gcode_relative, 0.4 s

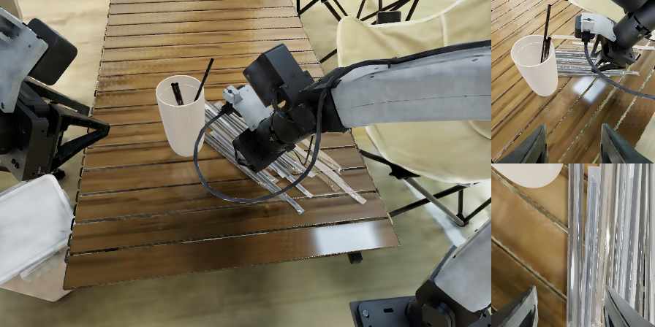R 304 -70 66, 37 33 -87, 66 -75 -1, 46. L 197 136 272, 55 -61 -56, -74 -67 0, 38. Camera -88 -1 563, 59 -10 -80, -10 -99 5

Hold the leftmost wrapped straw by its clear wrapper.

T1 G91 G1 X-1.1 Y2.1 Z-4.9 A0.2 B0.1 C-0.1 S45.3
T2 G91 G1 X-0.4 Y-0.9 Z-0.2 A0.1 B0.0 C-0.1 S37.0
